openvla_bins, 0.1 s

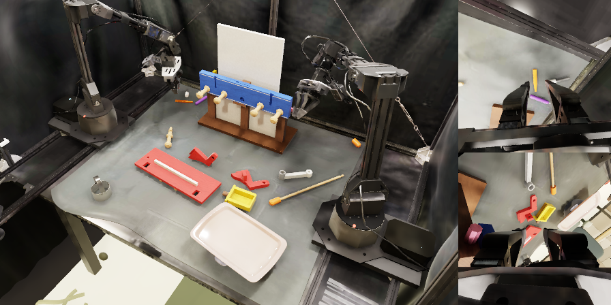R 211 -117 1112, -44 89 11, 20 22 -95, 24. L -212 -256 1457, 1 73 68, 9 -68 72, 30. Camera 855, 0 -74 -68

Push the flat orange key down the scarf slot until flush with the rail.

127 130 126 135 123 125 105 128 128 128 128 128 128 121
